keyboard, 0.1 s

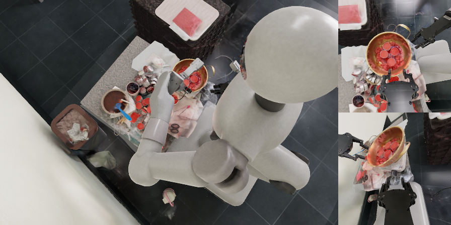R 254 1188 444, -82 54 16, 47 50 73, 42. L 87 1107 427, 28 90 32, 72 1 -69, 44. Camera 1243, 1 97 25, 100 -1 0

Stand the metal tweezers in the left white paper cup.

R> d6 r3 s2 i6 q3 l3 L> a4 s20 k1 e6 j2
